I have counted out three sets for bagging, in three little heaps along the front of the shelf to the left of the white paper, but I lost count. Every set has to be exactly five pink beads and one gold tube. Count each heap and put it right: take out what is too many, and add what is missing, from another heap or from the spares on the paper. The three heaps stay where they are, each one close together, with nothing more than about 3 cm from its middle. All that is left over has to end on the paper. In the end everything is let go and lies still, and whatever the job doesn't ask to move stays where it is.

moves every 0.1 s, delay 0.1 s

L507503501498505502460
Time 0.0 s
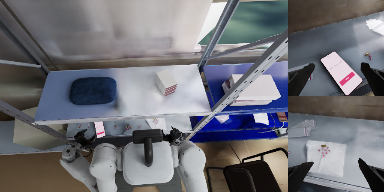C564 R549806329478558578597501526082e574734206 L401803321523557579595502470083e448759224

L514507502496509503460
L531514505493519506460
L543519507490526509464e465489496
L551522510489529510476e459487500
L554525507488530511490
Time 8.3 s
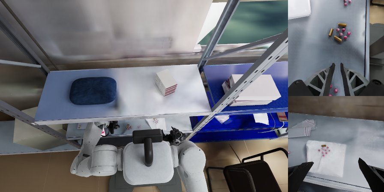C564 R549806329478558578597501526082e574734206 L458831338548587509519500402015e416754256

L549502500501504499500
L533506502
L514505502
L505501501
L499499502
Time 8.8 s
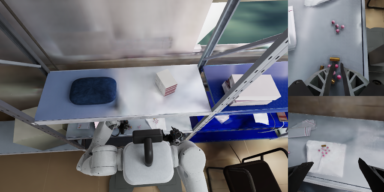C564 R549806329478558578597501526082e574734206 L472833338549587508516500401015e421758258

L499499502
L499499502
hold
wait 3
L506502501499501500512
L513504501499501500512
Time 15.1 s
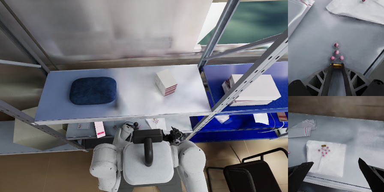C564 R549806329478558578597501526082e574734206 L491838337533587537575500434017e454765236

hold
L501500500500500500514
L501500500500500500510
L501500500500500500508
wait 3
L500494500
L500488500
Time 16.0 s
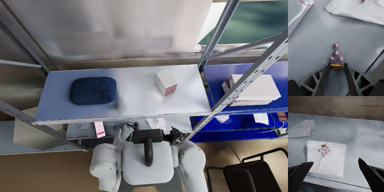C564 R549806329478558578597501526082e574734206 L491838337533587537575500434026e454765236

L508482504501505500500
L516481507501510500500
L534486519501520500500e494509539
L549493527501529500500e498511561
L556496533502532500500
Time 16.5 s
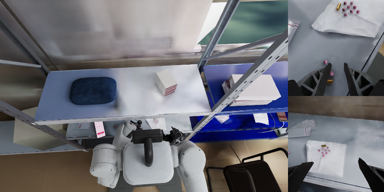C564 R549806329478558578597501526082e574734206 L501832339540587528560498420026e452766245

L555495535503532500500
L540497528502523500500
L526499521502514500500
L512500510501506500500
L504499504
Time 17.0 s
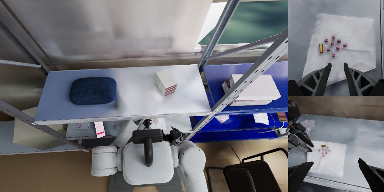C564 R549806329478558578597501526082e574734206 L522833351549587511522500403026e454767272

L500498502
hold
L500499502
L500499502
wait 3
L508501502500500500488
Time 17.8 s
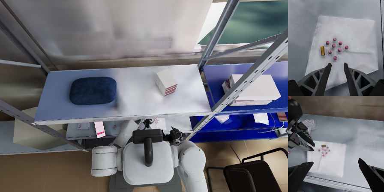C564 R549806329478558578597501526082e574734206 L522832351549587511522500403026e455767273

L515503503500500500488
L513508502500500500492
L506512501
L501511500
L500507501
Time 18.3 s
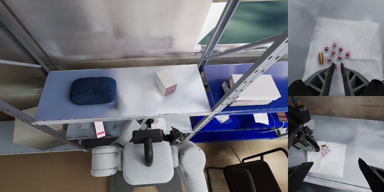C564 R549806329478558578597501526082e574734206 L526836352549587511522500402015e458767275

L500504501
hold
hold
hold
hold
L500500500500500500485
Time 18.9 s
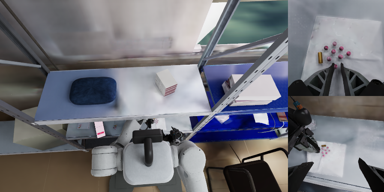C564 R549806329478558578597501526082e574734206 L526837352549587511522500403015e458767275

L500500500500500500485
L500500500500500500495
L500500500500500500495
L500500500500500500495
L500495500
L500490500
L499487500
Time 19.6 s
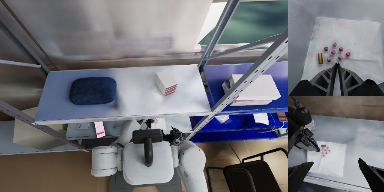C564 R549806329478558578597501526082e574734206 L526835353549586511523500403005e458767275

L498487500
L498493499
L499498499
L499501499
hold
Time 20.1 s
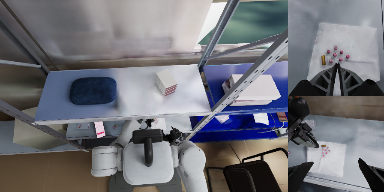C564 R549806329478558578597501526082e574734206 L526832353549586511522500403005e456767274

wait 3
L491499498
L483498497
L464499495
L450500493
L438502492
L435502491
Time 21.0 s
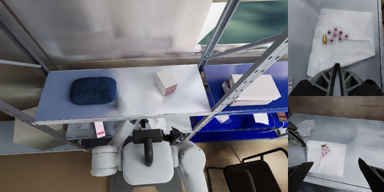C564 R549806329478558578597501526082e574734206 L508831349550586511522500402005e446766269

L434502490
L434502490499498501495
L434501490
L434501490
L434501490
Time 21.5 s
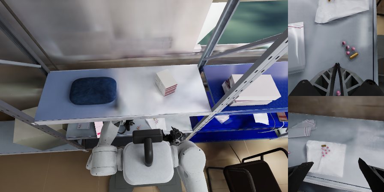C564 R549806329478558578597501526082e574734206 L477830344549586511523500403005e429762260

L434502490e465482487
L437502491e467481489
L438502491
L456505493
L470508495
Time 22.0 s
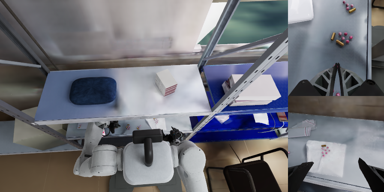C564 R549806329478558578597501526082e574734206 L448831339549587511523500403005e417755255

L488511497
L495512499e495496501
L501511500e496497502
L499509501
L499506502
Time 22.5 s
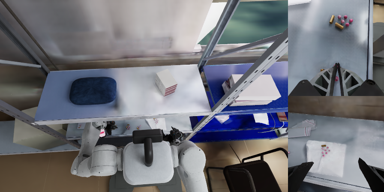C564 R549806329478558578597501526082e574734206 L445837337549587511523499403005e415754255

L500504502
L501501502
L501500502
L502499502
L502499501
L501500501
L501500501
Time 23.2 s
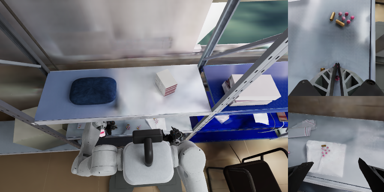C564 R549806329478558578597501526082e574734206 L445838337549587511523499403005e415754256

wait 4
L500500500500499500514
L500500500500499500510
L500500500500500500507
hold
hold
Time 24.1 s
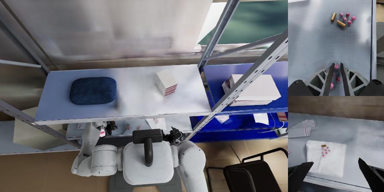C564 R549806329478558578597501526082e574734206 L445838338549587512524500403015e416754256

hold
L500494499
L500488499
L508483503
L516482505501502501500
L534488510501504500500
L548495515501505500500
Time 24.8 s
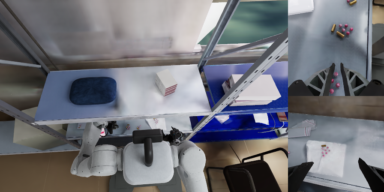C564 R549806329478558578597501526082e574734206 L452831339548587511522500403015e416754256

L544501514501505499500e511507521
L531504511501504499500e507504517
L511505506
L504501503
hold
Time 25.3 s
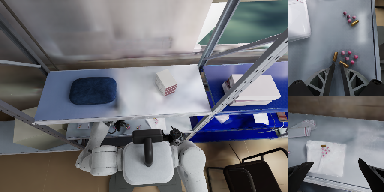C564 R549806329478558578597501526082e574734206 L465833344549587508517500401015e420757262

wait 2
L509502502
L518504503
L516508502
L507511502
L501510501
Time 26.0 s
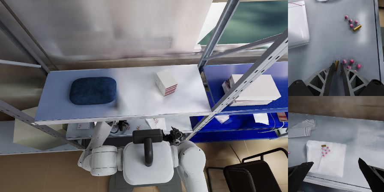C564 R549806329478558578597501526082e574734206 L469835345549587509517500401015e422758264

L502507500
L501504500
hold
hold
hold
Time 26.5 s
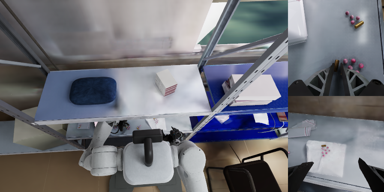C564 R549806329478558578597501526082e574734206 L469838345549587509517500401015e423759264

L500499500500500500485
L500500500500500500485
L500500500500500500495
L500500500500500500495
L500500500500500500495
L500495500
L500490500
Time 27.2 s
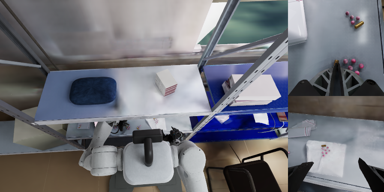C564 R549806329478558578597501526082e574734206 L470838345549587509517500401006e423759264

L499486500
L498487499
L499493499
L499498499
L499500498
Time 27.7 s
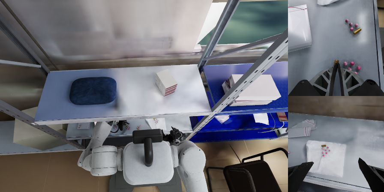C564 R549806329478558578597501526082e574734206 L470832345549587509517501401006e421758264

L499500498
L498501498
L499500499
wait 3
L508497501
L516494502
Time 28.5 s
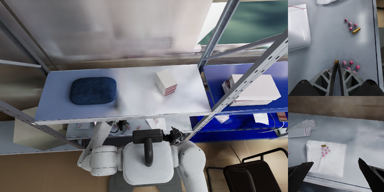C564 R549806329478558578597501526082e574734206 L470832345549587509518500402006e422758264

L537495504
L551497506
L564497507
L566497508
L567497508
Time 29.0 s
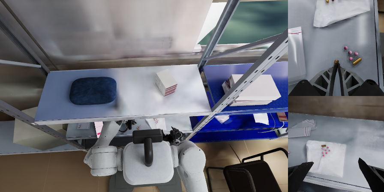C564 R549806329478558578597501526082e574734206 L493832348548587508518500402006e432762269

L567497508501502499495
L564496508
L561496508
L544499506
L530501504
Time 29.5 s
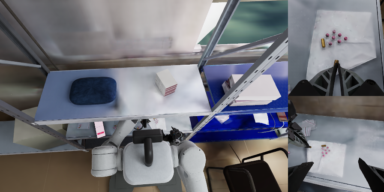C564 R549806329478558578597501526082e574734206 L521832351549587508516500401006e447765277

L513506503
L506509502
L502510502
L502509501
L502505502
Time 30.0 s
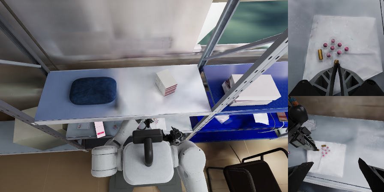C564 R549806329478558578597501526082e574734206 L524836352549587508516500401006e452765279

L501503502
L502500502
L501499502
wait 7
L500500500500501500514
L500500500500501500511
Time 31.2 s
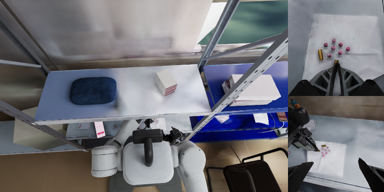C564 R549806329478558578597501526082e574734206 L524837352549587508516500401007e452765279

L500500499500500500508
hold
hold
hold
L500495499
L500489499
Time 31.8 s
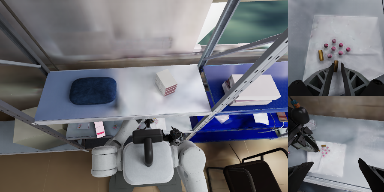C564 R549806329478558578597501526082e574734206 L524836352549587508516500401016e452765280

L502489499500502500500
L503493498500505500500
L503494499500505500500
L503495500500505500500
L502497500
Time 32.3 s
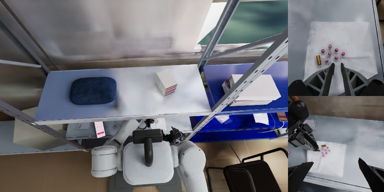C564 R549806329478558578597501526082e574734206 L526832351550587504509499400016e452765281

hold
hold
hold
L507501501
L514504501
L513508501
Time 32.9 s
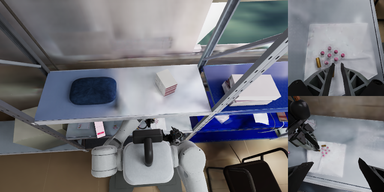C564 R549806329478558578597501526082e574734206 L528833351550587504509499400016e453764282

L506510501
L501510501
L501507500
L501503501
hold
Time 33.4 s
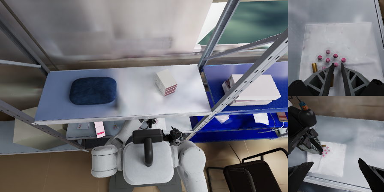C564 R549806329478558578597501526082e574734206 L530837351549587504508500400016e455764283

hold
L501499501
L501499501
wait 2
L501499501501499500484
L500499500501500500484
L500501498500500500494
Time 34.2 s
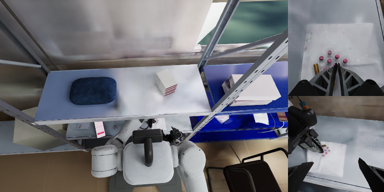C564 R549806329478558578597501526082e574734206 L530837352550587505509500400006e456764283

L499502498499500500495
L499502499500500500495
L500500500500500500495
L500495500
L499490500
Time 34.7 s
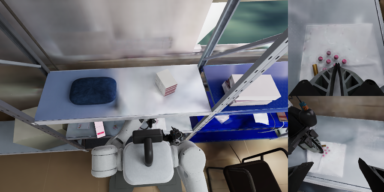C564 R549806329478558578597501526082e574734206 L530836351550587504509500400005e455764283

L500487501
L500487501
L500492500
L499497501
hold
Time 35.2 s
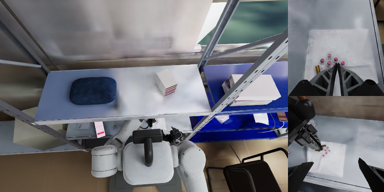C564 R549806329478558578597501526082e574734206 L530832351550587504509500400006e453764282

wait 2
L491498497
L483496494
L463498487
L447500481
L437504477500500501495
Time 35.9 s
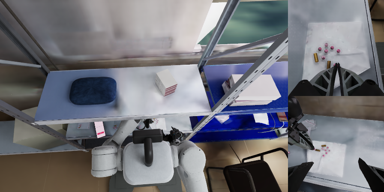C564 R549806329478558578597501526082e574734206 L518830347550586504508500400006e445764277

L438504476
L454506482499501501495
L469509488
L487510495
L495512498
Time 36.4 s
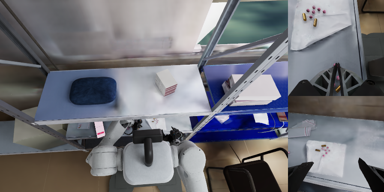C564 R549806329478558578597501526082e574734206 L498833339549587503507500400006e432763267

L500512499
L502510499
L502507499
L501505499
L501502500
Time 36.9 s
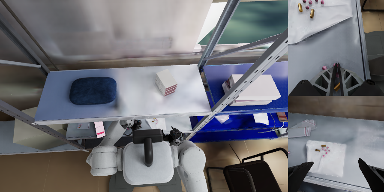C564 R549806329478558578597501526082e574734206 L498837338549587503507500400006e432763266

hold
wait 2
L502500500500500499514
L501500500500500499510
L500500500500500500507
hold
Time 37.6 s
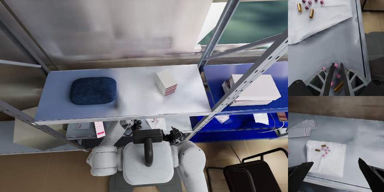C564 R549806329478558578597501526082e574734206 L498838338550587503507500400015e432763266

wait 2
L500494500
L500488500
L507484503
L515483505500499500500
L535488511501498499500
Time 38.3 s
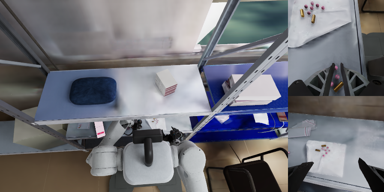C564 R549806329478558578597501526082e574734206 L501833339549587503508499400015e435764268

L551494514501497499500
L559497515501497499500
L559496516501497499500
L543499512
L529501508500499500500
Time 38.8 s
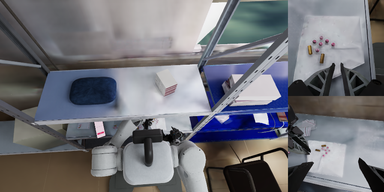C564 R549806329478558578597501526082e574734206 L526831346550586507513500401015e448766275

L512502505
L505499503
L500500502
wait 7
L507502501
L514504502
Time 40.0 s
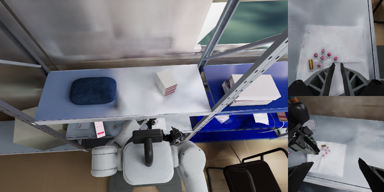C564 R549806329478558578597501526082e574734206 L529832347549587507514500401015e453766277

L512507501
L506511501
L501511500
L501507499
L501503500
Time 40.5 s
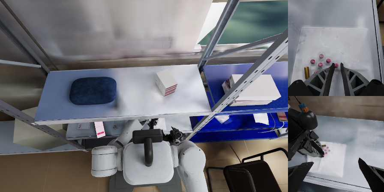C564 R549806329478558578597501526082e574734206 L532837348549587507514500401015e456766279

hold
hold
hold
hold
L500500500500500499485
L500500500500500500485
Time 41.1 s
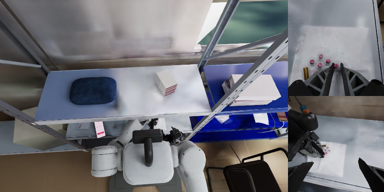C564 R549806329478558578597501526082e574734206 L532837348550587507514500401010e456766279

L499501500500500500495
L499500499500500500495
L499500499500500500495
L499496499
L499491499
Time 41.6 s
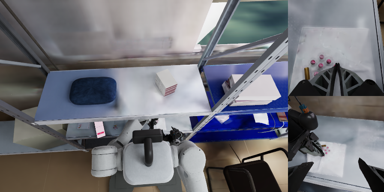C564 R549806329478558578597501526082e574734206 L532836348550586507514500401005e456766278

L500487500
L500486500
L500492500
L500497501
hold
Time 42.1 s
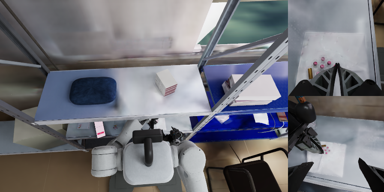C564 R549806329478558578597501526082e574734206 L533832348550586507514500401005e454766278

hold
L490498500500498500495
L480497499500496500495
L458499496500490500495
L441501492500486500495
L428504490499483501495
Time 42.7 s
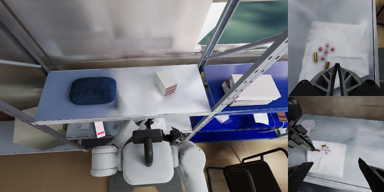C564 R549806329478558578597501526082e574734206 L522830348549586513523501403005e448766272

L425504488499482500495
L424503489499482500495
L424503488499483501495
L425503489499483501495
L425503488499482500495e490490459
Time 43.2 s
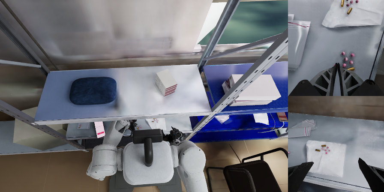C564 R549806329478558578597501526082e574734206 L481830342542586528554500416005e434763249

L424503488499482500495e495490462
L425503488499482500495
L429502489499483500495
L431502490499484501495
L450506492500488501495
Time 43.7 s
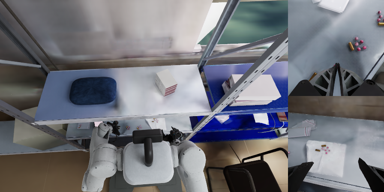C564 R549806329478558578597501526082e574734206 L446831337533586539577500436005e431759235

L468508494500492501495
L487511496499496499495
L496512499
L500511501
L502510501
